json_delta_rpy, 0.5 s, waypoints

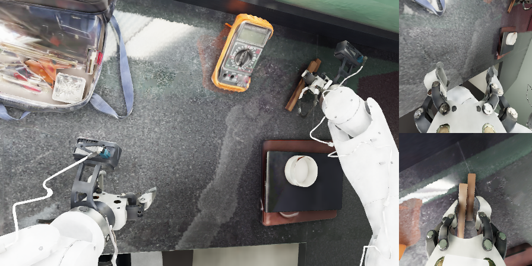R 646 -460 18, 50 -21 -84, -40 -92 0, 33. L 351 56 136, 32 -58 -75, -8 -80 59, 89. Camera 438 245 840, 3 -42 -91, 6 -90 42

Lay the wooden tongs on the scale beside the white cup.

{"right": {"position": {"x": -0.1, "y": 0.9, "z": 23.3}, "grip": 0.06}, "left": {"position": {"x": -0.2, "y": 0.1, "z": 0.1}, "rotation": {"roll": 0.0, "pitch": 0.0, "yaw": 0.1}, "grip": 0.75}}
